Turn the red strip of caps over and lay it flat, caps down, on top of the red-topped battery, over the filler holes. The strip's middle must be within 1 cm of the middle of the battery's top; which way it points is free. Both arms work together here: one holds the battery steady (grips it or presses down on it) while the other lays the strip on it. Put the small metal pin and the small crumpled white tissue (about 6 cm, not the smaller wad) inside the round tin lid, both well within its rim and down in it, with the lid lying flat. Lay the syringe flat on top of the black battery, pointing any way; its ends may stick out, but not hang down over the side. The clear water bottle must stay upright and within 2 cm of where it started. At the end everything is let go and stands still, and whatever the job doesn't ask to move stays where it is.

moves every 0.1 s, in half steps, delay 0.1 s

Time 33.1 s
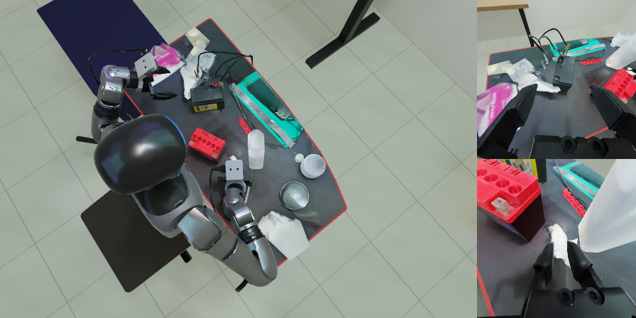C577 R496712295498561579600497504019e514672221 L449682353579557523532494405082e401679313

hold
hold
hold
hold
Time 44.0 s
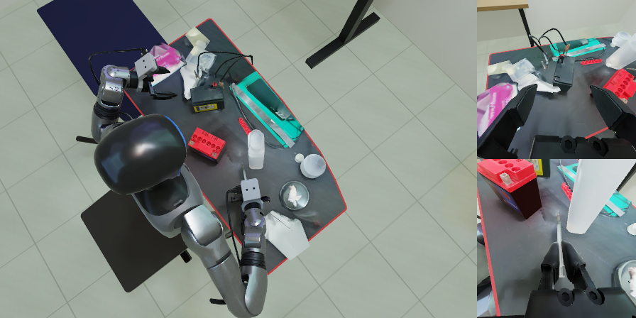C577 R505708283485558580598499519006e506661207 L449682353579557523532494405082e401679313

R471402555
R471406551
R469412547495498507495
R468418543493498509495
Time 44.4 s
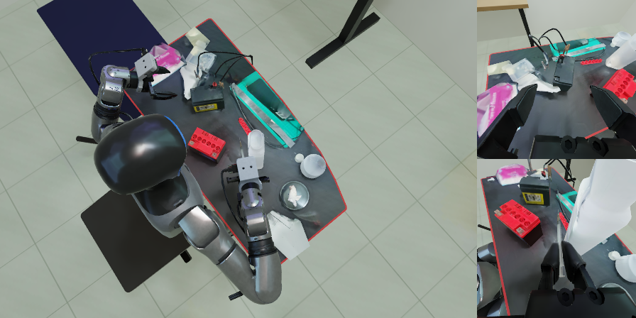C577 R503688295487555582598496519006e515659216 L449682353579557523532494405082e401679313

R474460521491500511495
R488494501489504511495
R498506496495504509495
R500496504
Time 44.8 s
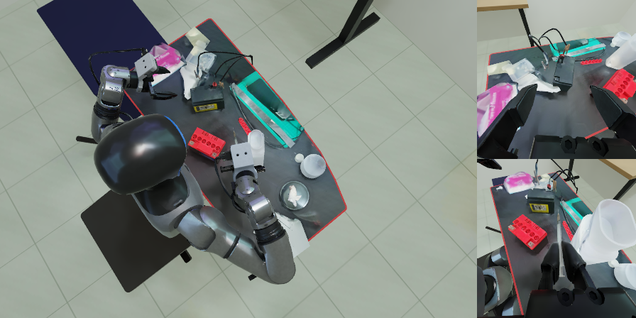C577 R498681299484559579598500520006e522656225 L449682353579557523532494405082e401679313

R503492506
R505488508
R503490506
R502492504
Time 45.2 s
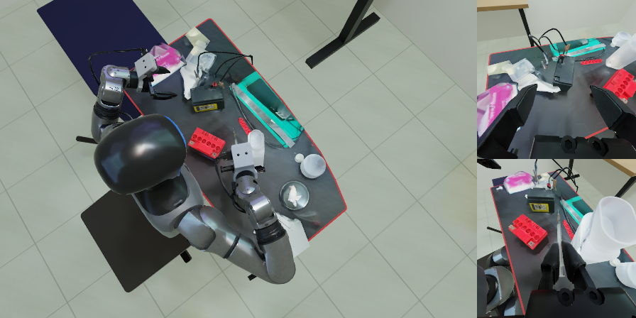C577 R499681299484558579598501520006e522656225 L449682353579557523532494405082e401679313

R500496502
hold
hold
hold
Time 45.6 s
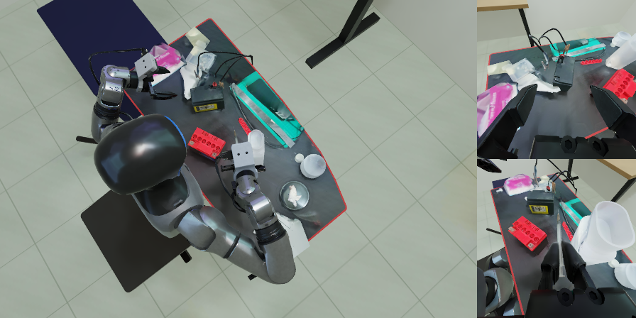C577 R499681299484557580598500519006e523656226 L449682353579557523532494405082e401679313

hold
R494480517510496501495e505504512
R475432551533484505495e516510537
R457392575549474507495e522510560
R456400563543476508495e520506556
R479448532522490504495e509500531
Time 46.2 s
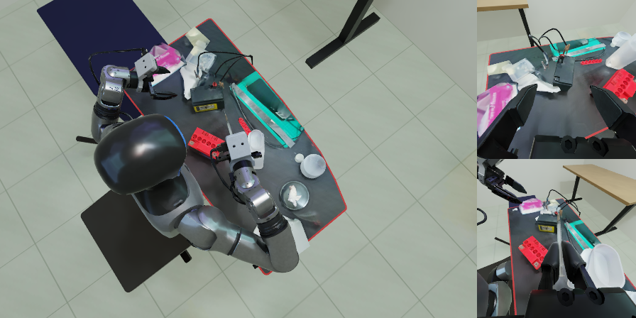C577 R493668308473540588595498530006e525657231 L449682353579557523532494405082e401679313

R495486511506498501495
R502500502
hold
hold
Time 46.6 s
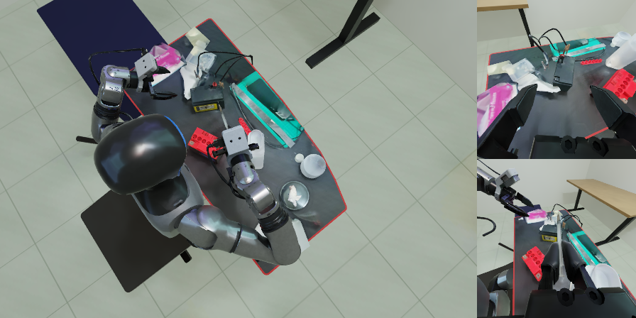C577 R491664310469534589594498533006e526657235 L449682353579557523532494405082e401679313

R504500502
R503500506500502502495e500502504
R504496516501502508495e501506514
R503494532502502516495e505512530
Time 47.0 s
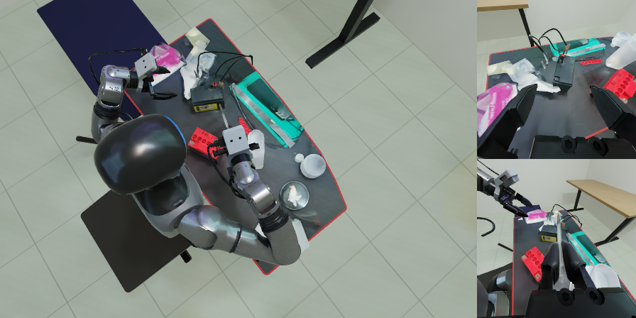C577 R491664311469534589594499533006e526657236 L449682353579557523532494405082e401679313

R503494550502504522495e507516546
R503502566498504524495e504516560
R500512576493504527495e501514572
R493528585486506524495e496512583
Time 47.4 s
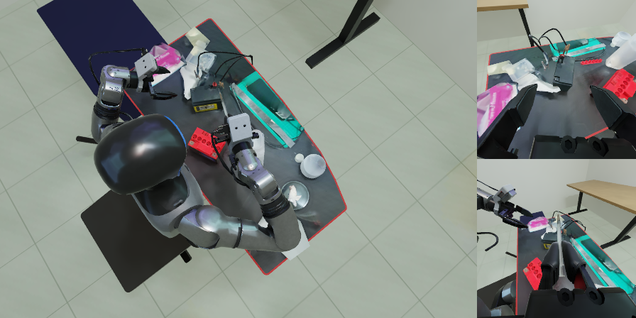C577 R491663320466529589594512532006e527660244 L449682353579557523532494405082e401679313

R481544590482506518495e489508590
R469558592479504510495e481502594
R463572588476504500495e471496593
R458580581475504490495e465490592
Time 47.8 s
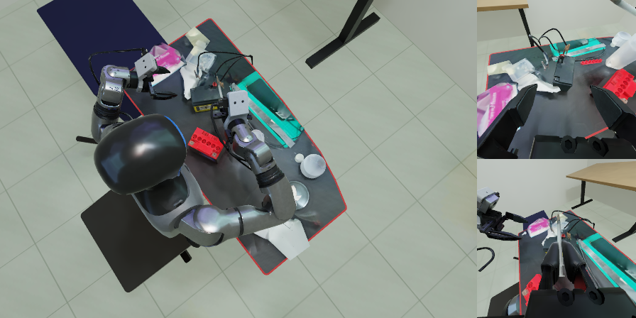C577 R486670336464534587593525528006e524661261 L449682353579557523532494405082e401679313

R459584571476504482495e458486585
R462582558481502474495e453484575
R469574549485502467495e452482565
R478562540491502467495e453482555
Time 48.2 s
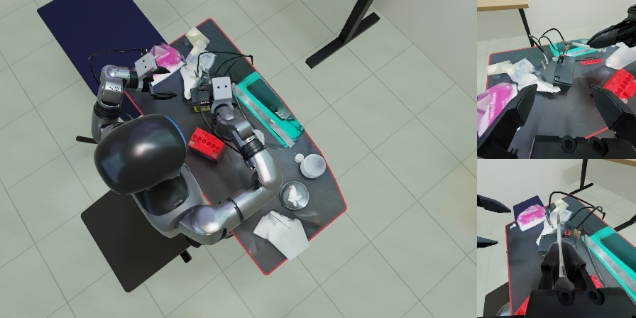C577 R478685348469550581595519524006e516660276 L449682353579557523532494405082e401679313

R487546531495502468495e458484542
R492532523497502474495e467488530
R496516517500500482495e478490520
R499504510501500490495e489494509
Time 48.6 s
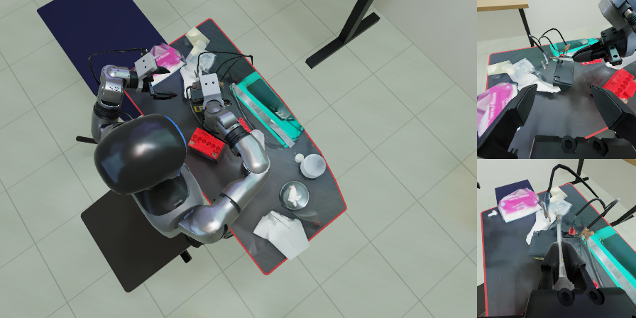C577 R474694353479558578597504523006e510657283 L449682353579557523532494405082e401679313

R496496504
R494492503
R492492501
R492490501
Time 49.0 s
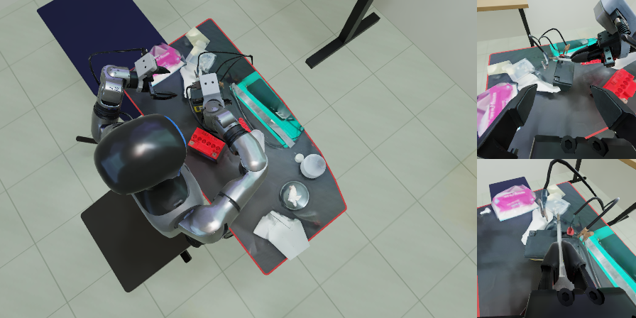C577 R475695354481559579597501522006e508657284 L449682353579557523532494405082e401679313

R492490501
R492492501
R494494501
R496496500
hold
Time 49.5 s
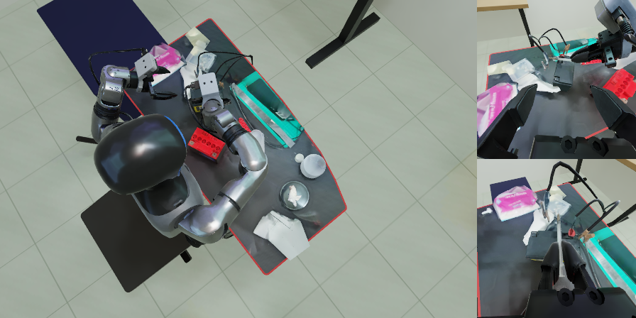C577 R474694354481559579597501523006e508657284 L449682353579557523532494405082e401679313

hold
hold
R497508506
R491518515
R494526519
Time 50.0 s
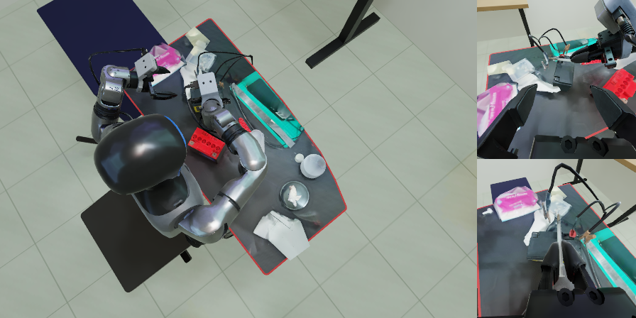C577 R473694355480558579597501524006e508657285 L449682353579557523532494405082e401679313

R503522514
R509524505
R506528501
R504524500
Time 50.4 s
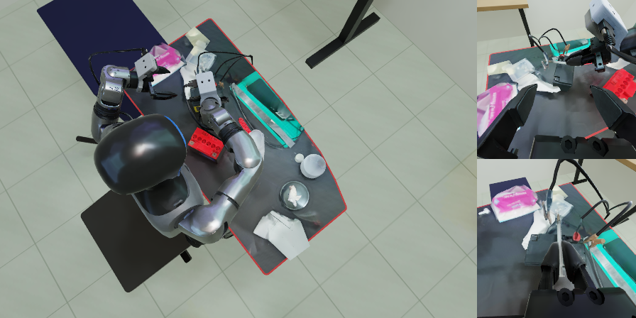C577 R473697357481558579597500524006e505658286 L449682353579557523532494405082e401679313

R504516500
R504512498
R502512498500500500514
R502510498500500500513
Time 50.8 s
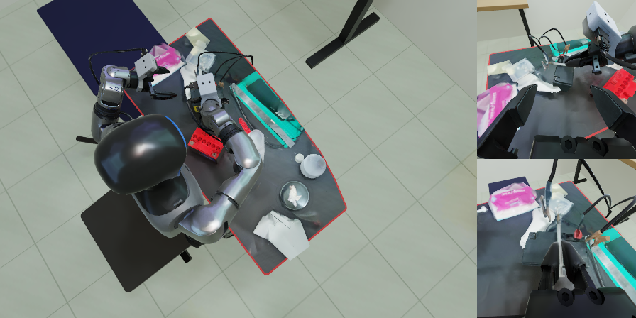C577 R473699357481558579597500523007e505660286 L449682353579557523532494405082e401679313

R502508498500500500509
R502508498
R502508498
R502504498
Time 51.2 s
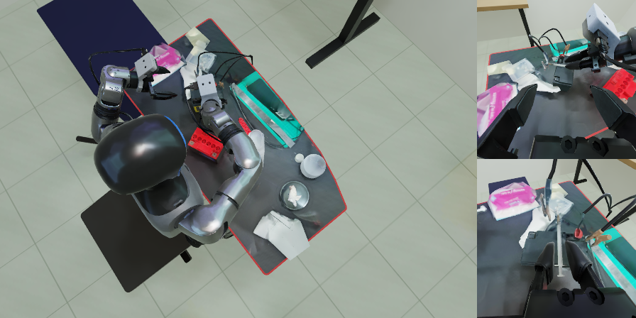C577 R473700357481558579597500524017e505659286 L449682353579557523532494405082e401679313

R500464502498502500520
R501426506498502500520
R496436502498500502511
R496472498
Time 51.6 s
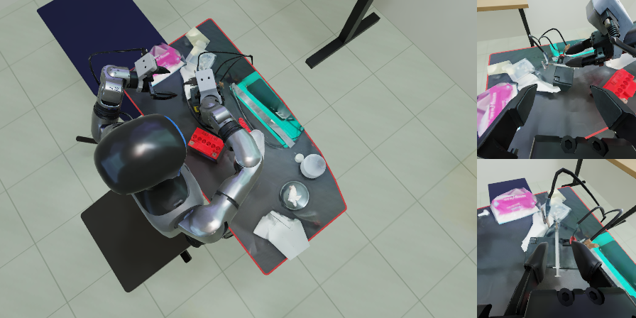C577 R473693358482558580597498524037e505656286 L449682353579557523532494405082e401679313

R496494496
R498496500
hold
hold
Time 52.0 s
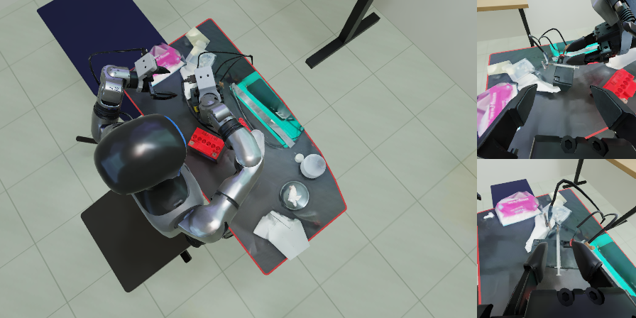C577 R473691358481558579597499524037e505655287 L449682353579557523532494405082e401679313

hold
hold
hold
hold
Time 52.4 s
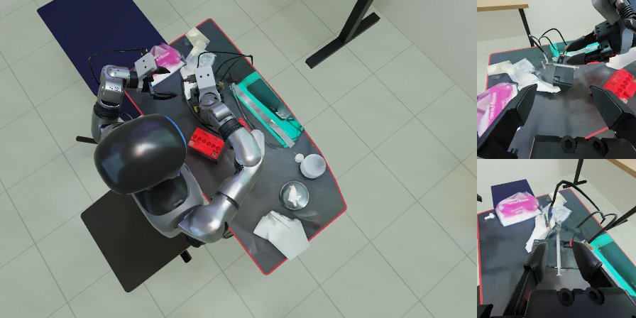C577 R473691358481558579597500524037e506655287 L449682353579557523532494405082e401679313

hold
R502498502502500502500e502502498
R507488505506500501500e508502495
R515476513516500502500e513504491
R524460518524498504500e521506486
R530446521534496503500e526508481
R536430520542494500500e530508477
